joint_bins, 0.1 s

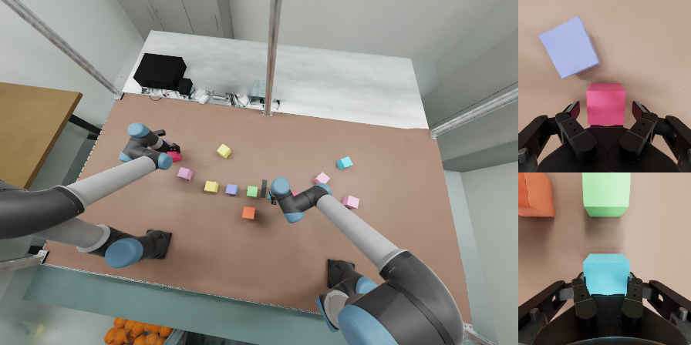R joints -146 -66 110 -134 -90 -56, 380 -103 64, 1 1 -100, 100 2 1, 52. L joints -189 -69 115 -136 -90 -33, 542 584 58, 0 0 -100, 42 -91 0, 85. Camera 250 -34 959, 27 4 -96, 15 -99 0

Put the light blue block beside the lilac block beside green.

128 130 129 125 128 128 37 128 130 129 125 128 128 254
